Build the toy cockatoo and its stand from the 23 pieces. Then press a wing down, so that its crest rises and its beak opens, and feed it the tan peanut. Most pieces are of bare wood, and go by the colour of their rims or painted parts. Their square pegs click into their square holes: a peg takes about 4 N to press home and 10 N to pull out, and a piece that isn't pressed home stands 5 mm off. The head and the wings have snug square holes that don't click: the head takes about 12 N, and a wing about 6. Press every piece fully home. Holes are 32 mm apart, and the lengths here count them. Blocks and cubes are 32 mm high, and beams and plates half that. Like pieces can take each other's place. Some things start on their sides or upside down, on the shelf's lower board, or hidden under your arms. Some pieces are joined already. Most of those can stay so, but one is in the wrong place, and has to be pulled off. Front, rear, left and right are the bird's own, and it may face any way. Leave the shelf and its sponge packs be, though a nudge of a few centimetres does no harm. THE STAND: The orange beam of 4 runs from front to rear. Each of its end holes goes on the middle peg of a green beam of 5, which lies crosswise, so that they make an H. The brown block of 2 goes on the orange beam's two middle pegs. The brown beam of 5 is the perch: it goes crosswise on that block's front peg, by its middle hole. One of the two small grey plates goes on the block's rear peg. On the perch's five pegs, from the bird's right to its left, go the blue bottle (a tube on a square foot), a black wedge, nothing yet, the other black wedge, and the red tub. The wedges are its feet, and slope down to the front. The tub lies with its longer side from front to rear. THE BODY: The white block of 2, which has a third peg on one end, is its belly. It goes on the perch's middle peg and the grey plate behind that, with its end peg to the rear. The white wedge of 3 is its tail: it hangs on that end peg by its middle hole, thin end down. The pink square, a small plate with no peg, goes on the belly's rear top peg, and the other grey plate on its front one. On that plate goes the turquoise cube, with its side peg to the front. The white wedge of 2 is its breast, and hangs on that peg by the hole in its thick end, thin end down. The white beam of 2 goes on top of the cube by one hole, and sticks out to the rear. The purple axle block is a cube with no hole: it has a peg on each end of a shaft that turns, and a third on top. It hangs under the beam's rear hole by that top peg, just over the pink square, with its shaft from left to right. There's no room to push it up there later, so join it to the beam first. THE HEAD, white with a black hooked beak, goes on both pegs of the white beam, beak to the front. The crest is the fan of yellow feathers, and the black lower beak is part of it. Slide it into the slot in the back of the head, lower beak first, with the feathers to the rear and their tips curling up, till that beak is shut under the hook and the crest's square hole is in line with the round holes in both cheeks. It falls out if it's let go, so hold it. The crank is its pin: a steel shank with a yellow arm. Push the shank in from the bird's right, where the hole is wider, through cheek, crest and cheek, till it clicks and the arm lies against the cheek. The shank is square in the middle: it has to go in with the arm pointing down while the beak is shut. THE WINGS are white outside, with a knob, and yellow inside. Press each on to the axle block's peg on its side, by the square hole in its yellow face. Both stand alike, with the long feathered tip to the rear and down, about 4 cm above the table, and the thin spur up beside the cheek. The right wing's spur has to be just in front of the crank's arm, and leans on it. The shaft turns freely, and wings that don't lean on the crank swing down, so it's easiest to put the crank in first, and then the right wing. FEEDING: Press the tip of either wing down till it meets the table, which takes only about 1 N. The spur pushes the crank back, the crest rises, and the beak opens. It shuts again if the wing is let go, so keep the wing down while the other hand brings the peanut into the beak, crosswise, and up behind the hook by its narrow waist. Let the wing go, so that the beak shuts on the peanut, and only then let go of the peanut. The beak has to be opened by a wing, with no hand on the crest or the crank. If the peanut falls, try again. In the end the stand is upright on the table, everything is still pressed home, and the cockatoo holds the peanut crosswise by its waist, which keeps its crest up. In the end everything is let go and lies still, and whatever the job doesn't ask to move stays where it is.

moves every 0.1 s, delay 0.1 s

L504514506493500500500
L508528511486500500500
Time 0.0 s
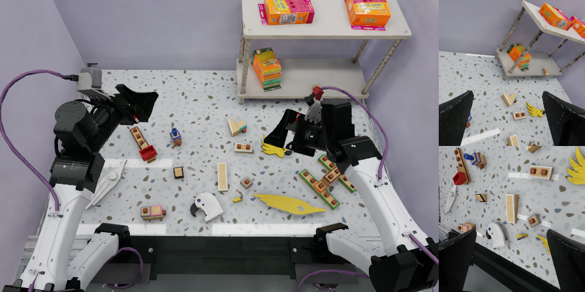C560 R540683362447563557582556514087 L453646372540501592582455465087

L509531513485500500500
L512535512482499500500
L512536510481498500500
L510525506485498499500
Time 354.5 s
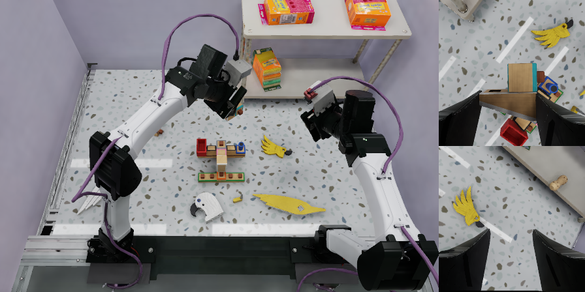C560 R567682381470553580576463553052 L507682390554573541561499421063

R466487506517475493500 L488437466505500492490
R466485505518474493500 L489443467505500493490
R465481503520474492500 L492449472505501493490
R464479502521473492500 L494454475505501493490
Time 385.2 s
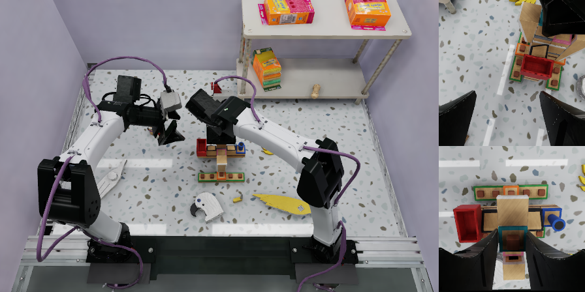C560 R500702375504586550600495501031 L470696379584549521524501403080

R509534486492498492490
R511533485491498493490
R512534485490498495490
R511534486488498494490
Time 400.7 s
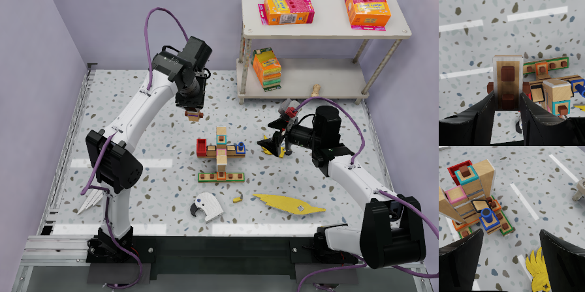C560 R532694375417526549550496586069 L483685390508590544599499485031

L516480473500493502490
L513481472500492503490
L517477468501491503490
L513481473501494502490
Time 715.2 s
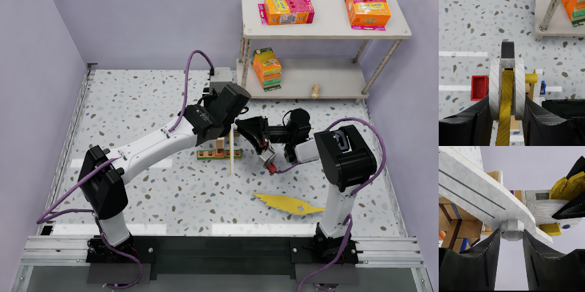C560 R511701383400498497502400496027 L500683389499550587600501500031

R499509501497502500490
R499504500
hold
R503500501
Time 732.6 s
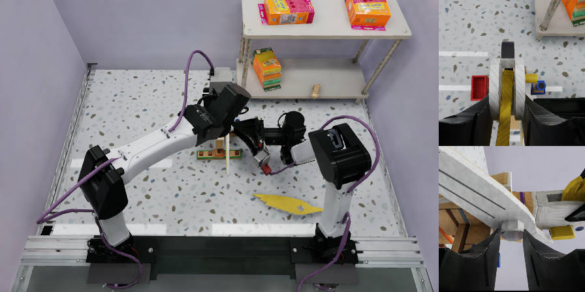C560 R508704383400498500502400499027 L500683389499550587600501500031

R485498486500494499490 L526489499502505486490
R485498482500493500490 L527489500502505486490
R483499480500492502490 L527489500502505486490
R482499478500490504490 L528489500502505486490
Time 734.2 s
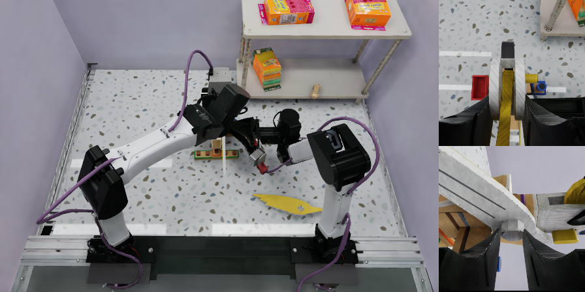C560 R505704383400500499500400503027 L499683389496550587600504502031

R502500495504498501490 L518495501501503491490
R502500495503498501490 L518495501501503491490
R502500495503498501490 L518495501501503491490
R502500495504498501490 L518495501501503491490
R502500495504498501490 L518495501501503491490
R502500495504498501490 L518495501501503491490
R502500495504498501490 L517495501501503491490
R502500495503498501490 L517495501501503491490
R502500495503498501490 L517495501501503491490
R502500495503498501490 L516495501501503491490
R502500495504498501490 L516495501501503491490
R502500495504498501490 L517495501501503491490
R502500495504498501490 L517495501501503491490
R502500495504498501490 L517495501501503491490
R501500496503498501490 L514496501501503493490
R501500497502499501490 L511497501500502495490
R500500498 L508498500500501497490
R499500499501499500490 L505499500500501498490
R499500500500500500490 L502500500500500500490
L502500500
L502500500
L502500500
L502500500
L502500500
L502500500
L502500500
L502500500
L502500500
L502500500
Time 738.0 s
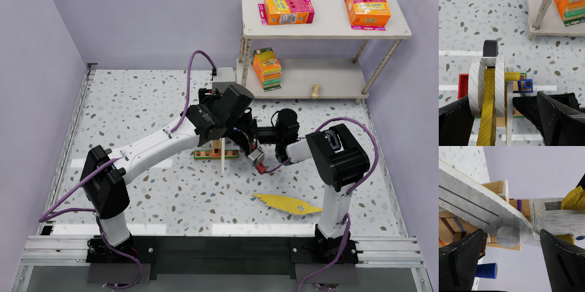C560 R503703382400499497501400501074 L503682388502550586600497500074

R506506503 L484503503500497506500
R506506503498502499500 L484502503500497507500
R507506503 L484502503500497507500
R507506503498502499500 L483503503500497507500
R508506503497502499500 L482503503500497507500
R516506498497502499500 L481496495500497507500
R524507493497502499500 L481490488500497507500
R537507486497502499500 L479483479500497507500
R547507479 L478475471500497507500
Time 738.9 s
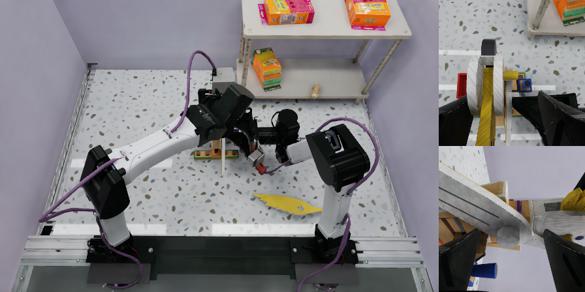C560 R504703381400499497501400502079 L504682387502551586600497500076

R544503483 L475474474500497507500
R536501487496504498500 L472466471501497506500
R527501489491506497500 L470462469502497505500
R518504492484510495500 L472460463502501501500
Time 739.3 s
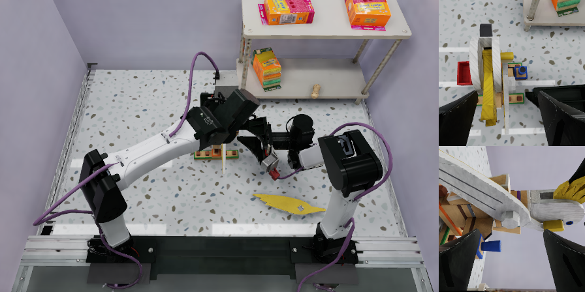C560 R514702378400499500501400503079 L506678379504553585600496497076

R513509497478513493500 L471461460502505499500
R509517502473516491500 L469465460501508496500
R509525503470518490500 L470471459500510495500
R509528502473516491500 L472488468499508500500
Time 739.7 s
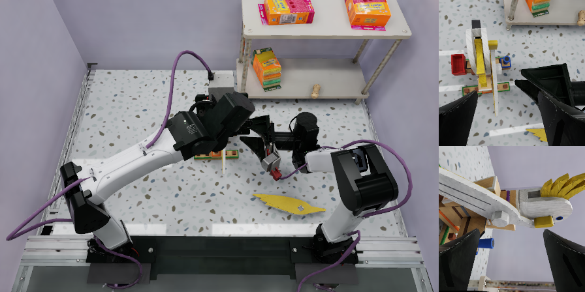C560 R515697376400503507497401512079 L506664367519549585598484488076

R511529501473517490500 L476494468498510500500
R513530500472518489500 L478498468498511500500
R513527498476515490500 L478503474498509502500
R514526496476515489500 L478496471500511498500
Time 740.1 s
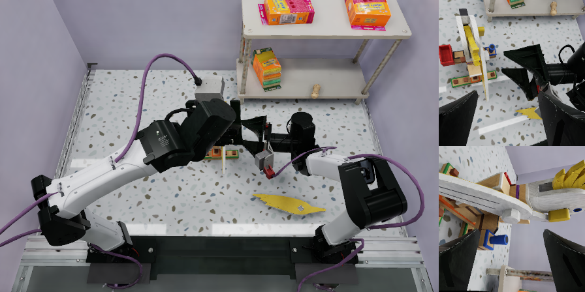C560 R514700375403513518493405530079 L505657356535548580593473475076

R516527495475517488500 L478492469500512495500
R517527493473519486500 L478495465500515493500
R517523491474520485500 L479492464501516491500
R520522490474520484500 L481494467502517490500
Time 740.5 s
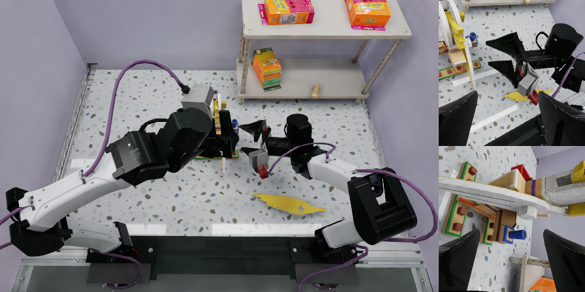C560 R515703373407527525488413547079 L503652345553544573584461463076

R523525488473521483500 L484497471502517489500
R526527485473522482500 L489502477503517489500
R528528483473522481500 L493505482504516489500
R531528480474522481500 L498507493505515487500
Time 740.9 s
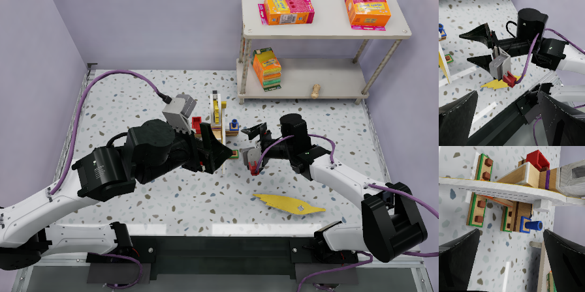C560 R517704369416544532485425564079 L500647333573533560567446449076

R533528479475522480500 L501508502507514486500
R536529477475522480500 L503507511509514485500
R537528475476522480500 L506505513512515484500
R539528473477522479500 L505501512514516483500
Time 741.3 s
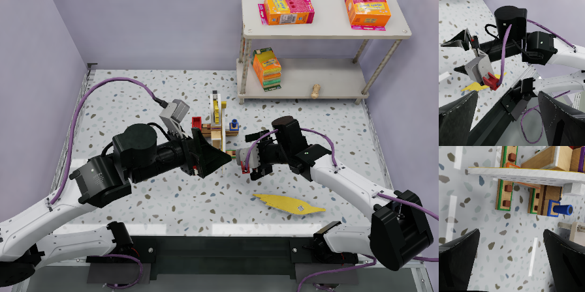C560 R521709362430564533485442580079 L501649333585520549549436440076

R540527472477522479500 L503498510516517482500
R541525470478522479500 L498495507518517482500
R542524470479522479500 L494493505519517482500
R543523468479522478500 L489496503520517484500
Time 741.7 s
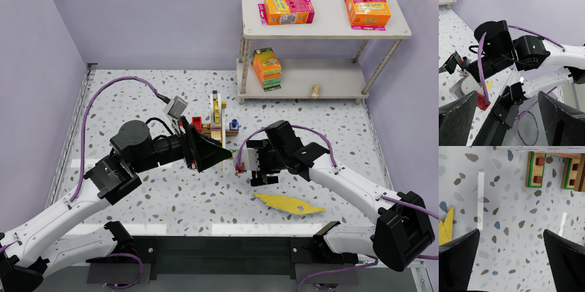C560 R528714355448580530489459591079 L503649336594500535526435429076

R543523467479521478500 L486501502520517485500
R544520466480521477500 L483508500519515489500
R544520465480521476500 L481511498519513491500
R545518463480521475500 L480512496517510494500
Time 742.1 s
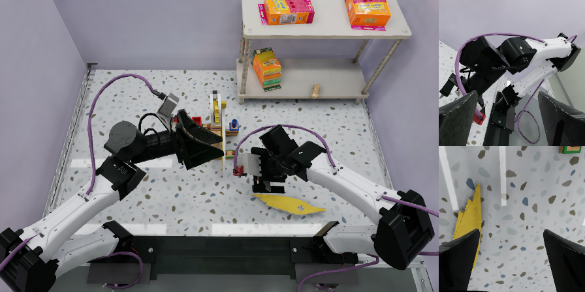C560 R536717347467592523498475597079 L500649337597481516503444417076

R545516463481521475500 L479513496516508496500
R543514466483520476500 L481516498513505498500
R540512469485519478500 L483518500510503500500
R535512473487517480500 L486519503507500501500
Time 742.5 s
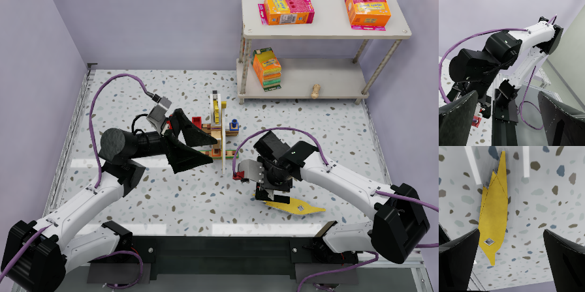C560 R544721338488599512509489599079 L495650334597475500488457410076

R531512477489514482500 L488519505504498501500
R525510483492511486500 L490518508501496501500
R523511486493509488500 L492517510499495501500
R522513487494508489500 L494516512497494501500
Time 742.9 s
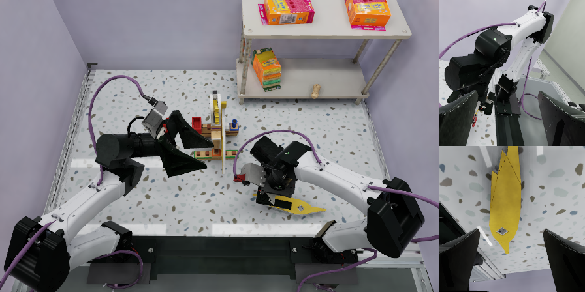C560 R548722334500600507517493598079 L493651332596475492483465408076

R522515486493507490500 L494516513496493501500
R522515486493506490500 L495517515495492501500
R521516487493505491500 L495517516495492501500
R519517489494504492500 L496516516495492501500
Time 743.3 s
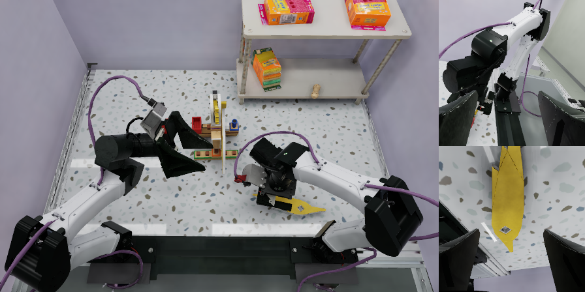C560 R549724333503600505521494598079 L492651331596475489481467407076

R519517489495504492500 L496516516494491501500
R518516490495504492500 L496515516494491501500
R516514491496504493500 L496515516494491501500
R515512493496503494500 L496515516494491501500
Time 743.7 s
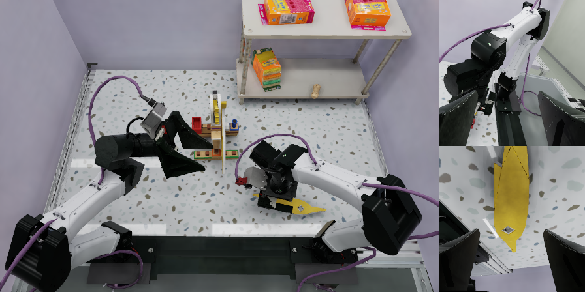C560 R551726331506600504521495598079 L492652331596475489481467407076

R515511492496503494500 L496515516494491501500
R515510492495503494500 L496515516494491501500
R515510492495503494500 L496515516494491501500
R516509492495503494500 L497513515495492501500
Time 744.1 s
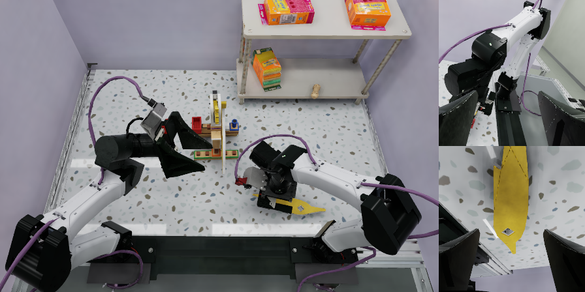C560 R551727331505600504521495598079 L492653332597476491482466408076

R516509492495503494500 L498506511497493500500
R516509492495503494500 L499501507499495499500
R516509492495503494500 L500499505500496499500
R516509492495503494500 L500499504500497499500
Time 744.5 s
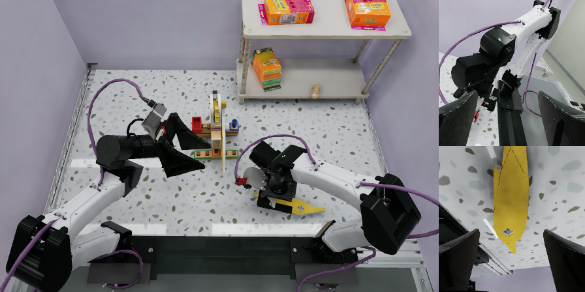C560 R551727331506600504521495598079 L491656334597477495486462408076

R516509492495503494500 L500499504500497499500
R514508493496503494500 L500498503500497499500
R510505495498502496500 L499498503500497499500
R506501498 L499498503
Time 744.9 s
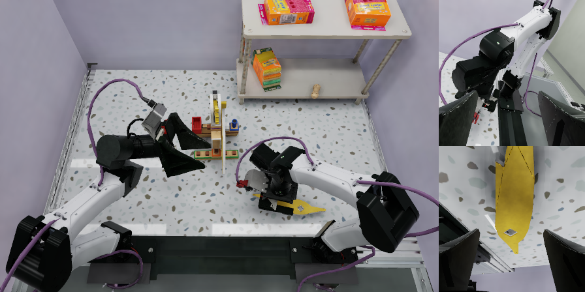C560 R553729330509600501522497598079 L491656334597477496487462409076

R504500498 L499498502
R503499499 L500498503
R503499499 L500498503
R503499499 L500498503
R503499499 L500498503
R503499499 L500498502
R503500499 L499498502
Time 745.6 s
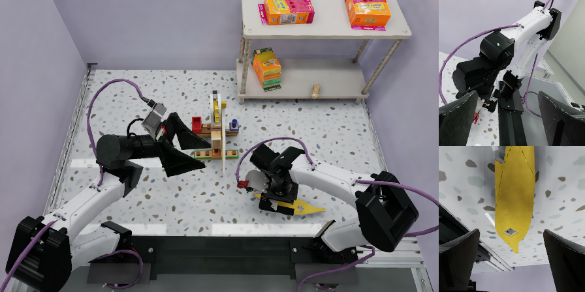C560 R553729330510600501522497598079 L491656335597477497488461409076

R503500498
R502500498
R502500498
R502499499
R502499499
R504506500500506499500
R505511501500510499500
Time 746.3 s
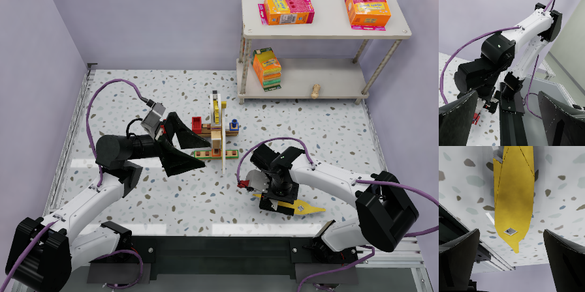C560 R554729330510599501523497597079 L491655335597476498489462408076

R505513502500511499500
R503514503501508500500
R499512503501504501500
R498512503
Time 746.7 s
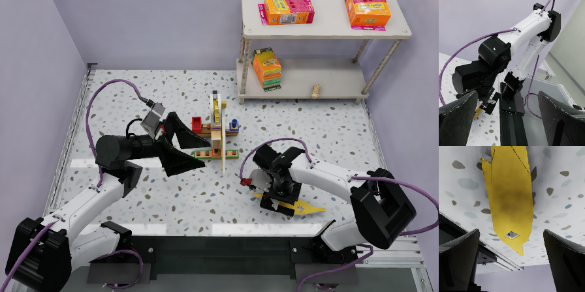C560 R556732330512599499532497595079 L491655335597476498489462408076

R498510503
R498511503
R498511503
R498511503
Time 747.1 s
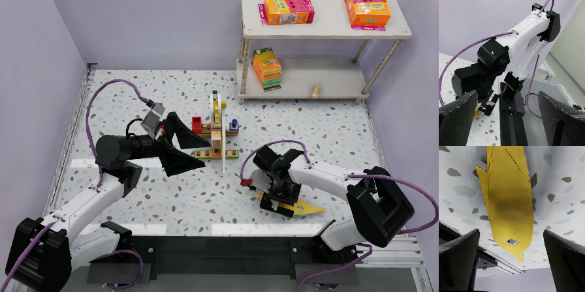C560 R556735330512599499532497595079 L491655335597476498489462408076

R498508503
R498505503
R497503503
R498502502
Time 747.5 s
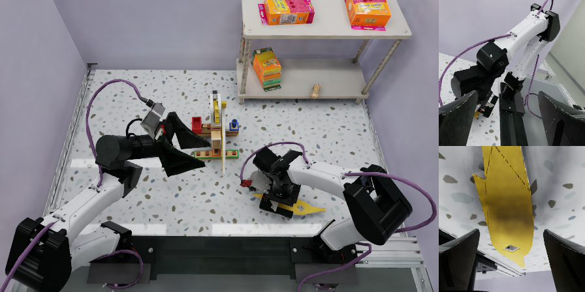C560 R556737330512599499533497594079 L491655335597476498489462408076

R499502501
hold
hold
R499501500500500500460
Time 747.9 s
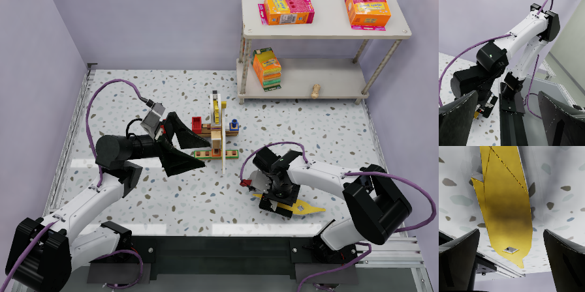C560 R556737331511599500533497594079 L491655335597476498489462408076

R499501500500500500460
R499501500500500500460
R500501500500500500460
R499501500500500500460
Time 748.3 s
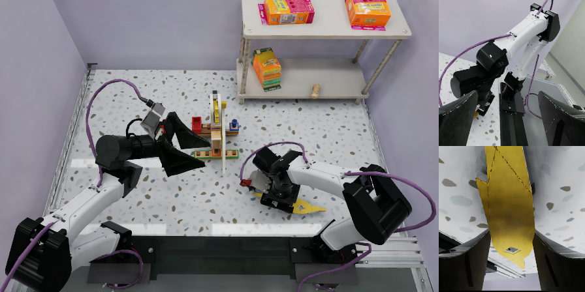C560 R556737331511599500533497594050 L491655335597476498489462408076

R499501500500500500460
hold
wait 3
R499491501501499501490 L501500500500500499474
R498481502501498502490 L502499501501500499474
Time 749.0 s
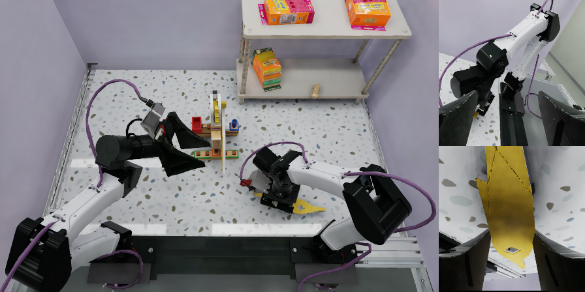C560 R556737331511599500533497594050 L491655335597476498489462408073

R490474506504494507490 L502499501501500499480
R481467511506489512490 L503498501
R473462515509484518490 L503499502
R469460516510481520490 L503499502
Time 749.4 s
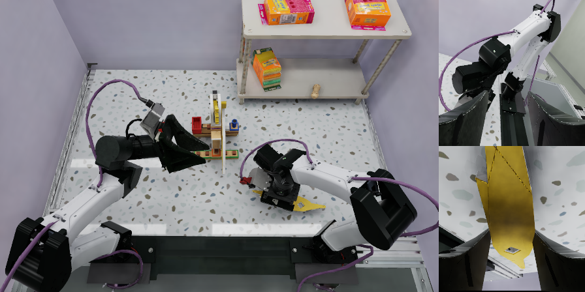C560 R554733333507600504531494595050 L491655335597476498489463408050

R468459513510478521490 L503499503
R467458511510477521490 L503499503
R465457509511476521490 L503499503500499500500
R464455507511476521490 L503499503
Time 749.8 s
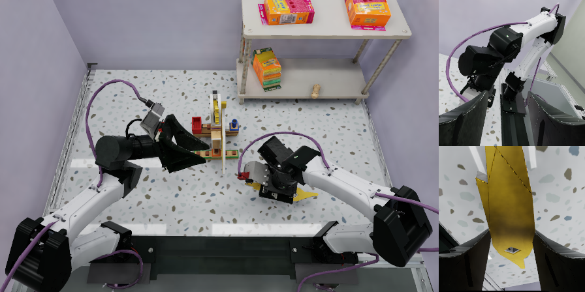C560 R547723337489598514517488598050 L491655335597475499489463408050

R464453506512475522490 L503499503
R463451505513475522490 L503499502
R463449503514475522490 L502498501
R462447503515476523490 L502498501
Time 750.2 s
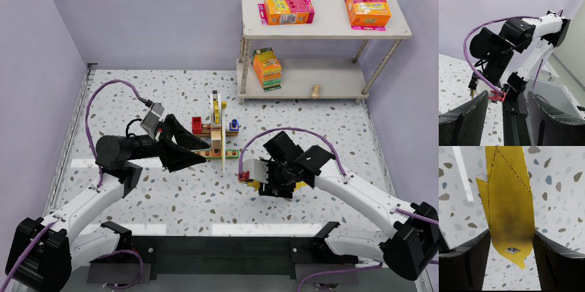C560 R540713338470593520502480598050 L491655336597475500490464407050

R461445502516475523490 L502498500
R461443501517475524490 L502498500
R460439500518475524490 L503498500
R459437499518475525490 L502498500
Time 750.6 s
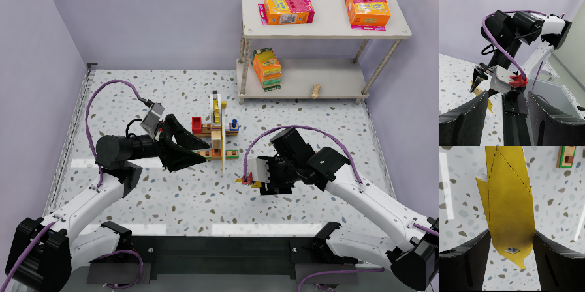C560 R534702339452585523489468594050 L491655336597475500490464407050

R459434497519475525490 L502498500
R460433495519475525490 L502498500
R468445495516480521490 L502498500
R469443493516480521490 L502498500
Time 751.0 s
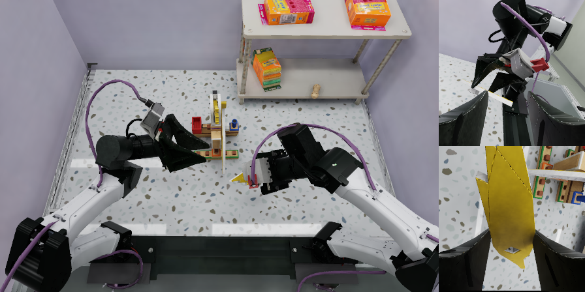C560 R526691338435573523480455587050 L491655336597475500491463407050

R470440491517480521490 L502498500
R473445492515482519490 L502498500
R472438490517481521490 L502498500
R473435487518480522490 L502498500
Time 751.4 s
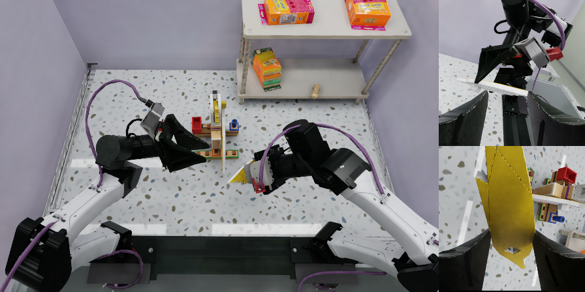C560 R521682337425563520475445580050 L491655336597475500491463407050

R476442487517483519490 L502497500
R476436484518482521490 L502497500
R477433482520481521490 L501497500
R480439484518483519490 L501496501
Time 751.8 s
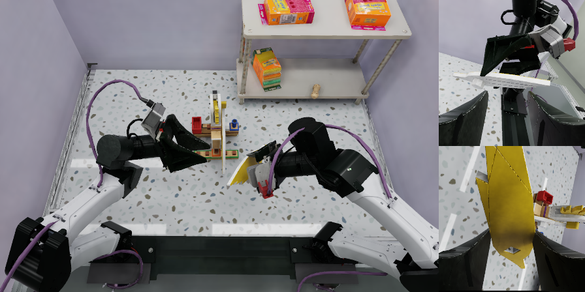C560 R517673335416552516474435571050 L491656336597476500490462408050

R480438483518483519490 L501496501
R481441481517484519490 L501496501
R484448483515486517490 L501496500
R485448483515487516490 L501496500
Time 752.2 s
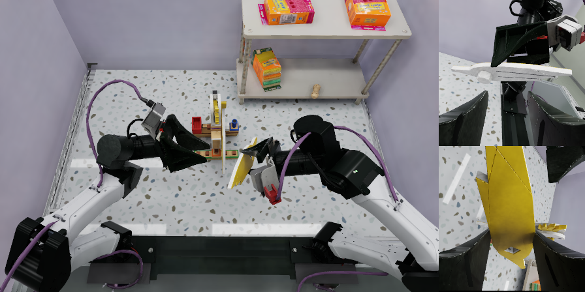C560 R513664333410542512474426562050 L491656336597476500490462408050

R486450484515488515490 L500497500
R487453485514489514490 L500497501
R486456486513489514490 L500497501
R487460488511491513490 L500497501
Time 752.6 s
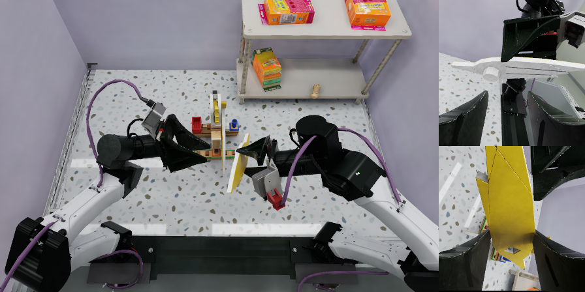C560 R510659331407535508475420555050 L492656336597476500490462408050

R487461488511491512490 L500497501
R488464488510492511490 L500497501
R488467490509493510490 L500498501
R488468491509494510490
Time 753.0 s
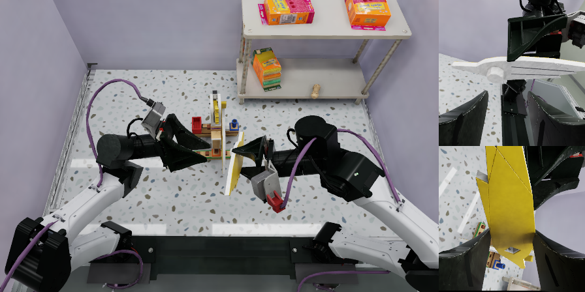C560 R507656329405532506475418551050 L492655336597475500490463408050

R489469492508495510490
R491470494508496509490
R492472495507497509490
R494473497507498508490
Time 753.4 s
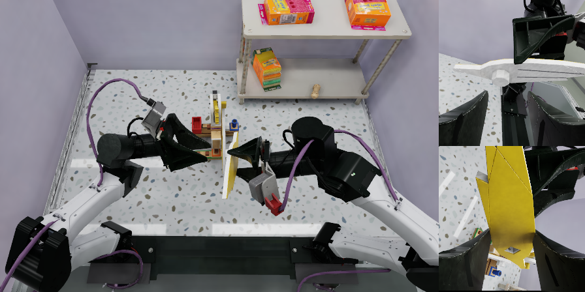C560 R505655328405530503475416549050 L492655336597476500490462408050

R496474497506498508490
R497474497506498508490
R498474497506498508490
R498475496506498508490
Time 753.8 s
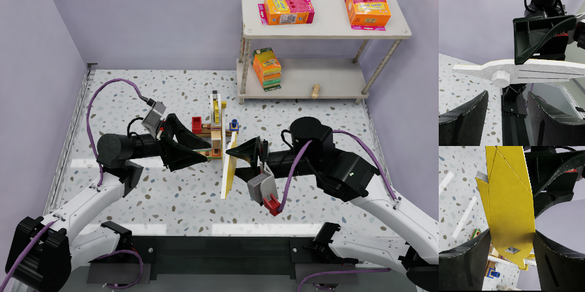C560 R504655328404529503476416548050 L492655336597476500490462408050

R498475496506498507490
R498476496505498507490
R499476496505498507490
R499476496505498507490
R498476496505498507490
R499476496505498507490
R499476496505498507490
R498476496505498507490
R498476496505498507490
R498476496505498507490
R499476496505498507490
R499476496505498507490
R499477496505498507490
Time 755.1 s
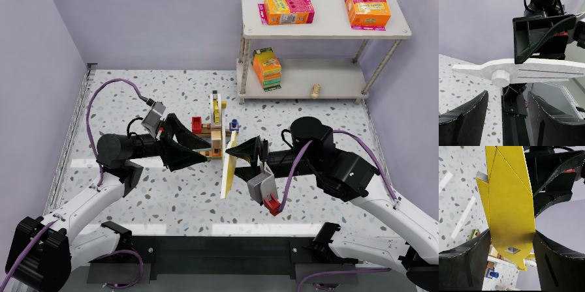C560 R504654328404529503476415548050 L492655336597475500490463408050

R499478496505498506490
R499479496505498506490
R499479496505498506490
R499480496504498506490
